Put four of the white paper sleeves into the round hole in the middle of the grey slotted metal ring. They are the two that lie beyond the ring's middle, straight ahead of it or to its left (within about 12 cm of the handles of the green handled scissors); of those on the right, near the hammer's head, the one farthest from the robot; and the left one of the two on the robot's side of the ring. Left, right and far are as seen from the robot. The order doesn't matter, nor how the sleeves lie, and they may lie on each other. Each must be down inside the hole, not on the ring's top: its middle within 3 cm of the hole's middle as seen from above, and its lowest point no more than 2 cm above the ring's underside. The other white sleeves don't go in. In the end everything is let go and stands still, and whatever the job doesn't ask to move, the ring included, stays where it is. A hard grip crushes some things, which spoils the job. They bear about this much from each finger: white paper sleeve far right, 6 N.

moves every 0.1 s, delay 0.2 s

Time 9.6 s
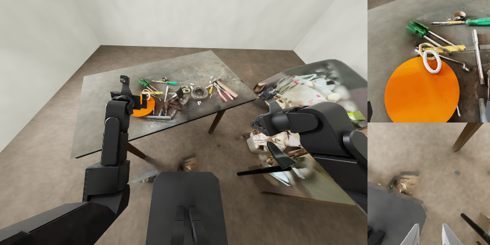C559 R569590301486591539594500534020e631569231 L436597348490550586599516502099e429605236

B521503503
B521503503
B521503503
B521502502
B521502502
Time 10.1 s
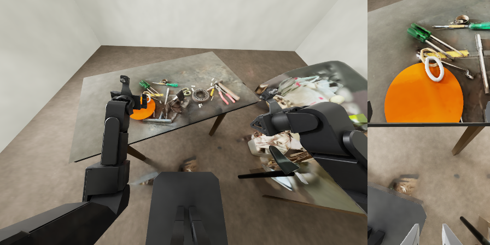C561 R575595300485591539594500535020e637574231 L441602346490550586599516502099e435610234

B521502502
B521502503
B521502503
B521503503
B521503503
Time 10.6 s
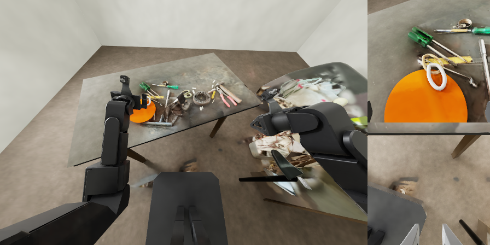C560 R569591301486591539594500534020e630570231 L436598348490550586599516502099e428606236

B521503503
B521502503
B521502502
B521502502
B521502502
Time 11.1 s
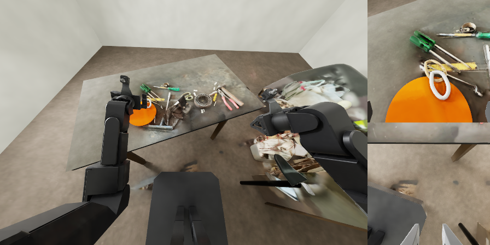C560 R569591300486591539594500535020e631569231 L436598347490550586599516502099e429605235

B521503503
B521503503
B521503503
B521502503
B521502503
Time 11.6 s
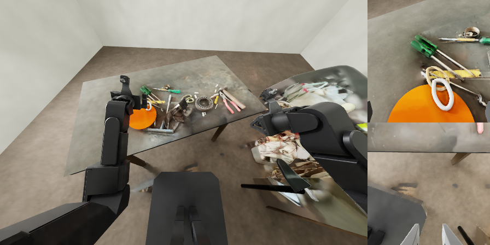C559 R569594301486591539594500534020e630573231 L435601347490550586599516502099e428609235

B521502502
B521502502
B521502502
B521502503
B521503503
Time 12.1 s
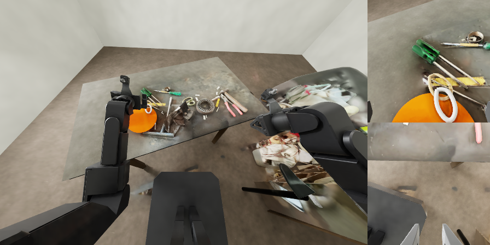C560 R570591298485591539594500535020e632570229 L437598344490550586599516502099e429605232

B521503503
B521503503
B521502503
B521502503
B521502502
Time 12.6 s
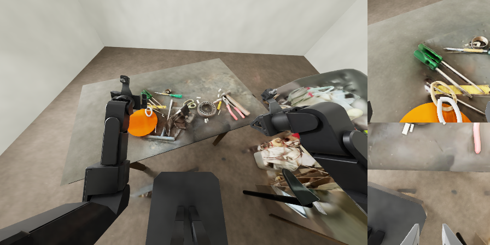C560 R569591300486591539594500534020e631570231 L436598347490550586599516502099e429606235

B521502502
B521502502
B521503503
B522503503
B522503503
